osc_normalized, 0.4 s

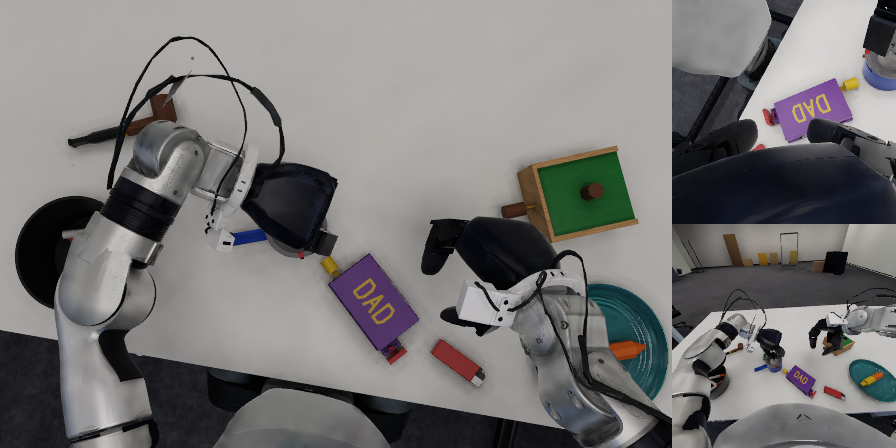R 249 -88 181, -50 41 -76, 82 50 -27, 38, tips -20 57 120, -21 109 120, -53 46 56. L 291 85 92, -2 2 -100, -39 -92 -1, 23, tips 7 69 123, 13 108 122, 51 52 62. Camera 234 20 751, 10 2 -99, 22 -98 0

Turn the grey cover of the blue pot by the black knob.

[0.000, 0.000, 0.000, 0.000, 0.000, 0.000, 0.05, 0.000, 0.000, 0.000, 0.000, 0.000, 0.000, 0.000, 0.000, 0.000, -0.003, 0.000, -0.005, 0.000, 0.000, 0.000, 0.06, 0.000, 0.000, 0.000, 0.000, 0.000, 0.000, 0.000, 0.000, 0.000]
